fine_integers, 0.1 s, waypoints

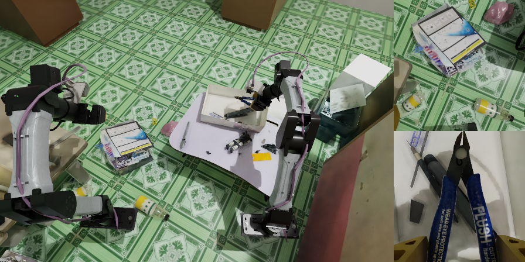R 516 -273 126, 25 46 -85, 95 -28 13, 51. L 274 351 310, 45 -2 -89, -2 -100 1, 94. Camera -127 -47 896, 52 3 -85, 5 -100 -1
51593,-27350,12587,-22366,-17296,-7350,5064,27353,35137,31014,30421,-196,7250,9436

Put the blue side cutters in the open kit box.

52816,-26366,5565,-21655,-17690,-7052,1003,27355,35136,31027,30416,-196,7260,9440
